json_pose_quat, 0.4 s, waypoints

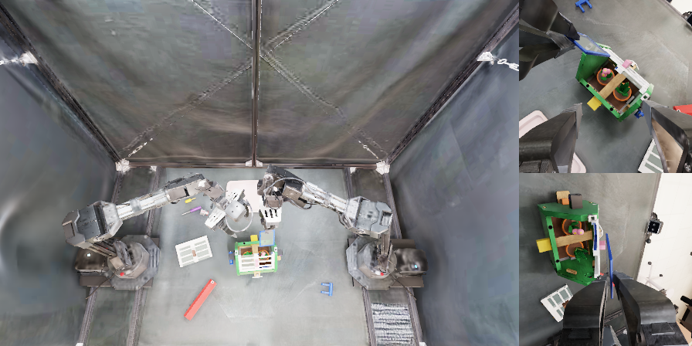R 58 -44 275, -51 -2 -86, -86 -8 51, 2. L 71 44 262, -40 -52 -75, -79 61 0, 61. Camera -208 8 1243, 44 -2 -90, 0 -100 3
{"right": {"position": [0.058, -0.044, 0.275], "rotation": [0.186, 0.710, -0.653, -0.186], "gripper": 0.002}, "left": {"position": [0.071, 0.044, 0.262], "rotation": [0.316, 0.412, -0.841, 0.154], "gripper": 0.061}}

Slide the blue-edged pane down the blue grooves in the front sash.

{"right": {"position": [0.056, -0.038, 0.239], "rotation": [0.187, 0.714, -0.651, -0.180], "gripper": 0.000}, "left": {"position": [0.071, 0.044, 0.256], "rotation": [0.325, 0.419, -0.835, 0.149], "gripper": 0.062}}
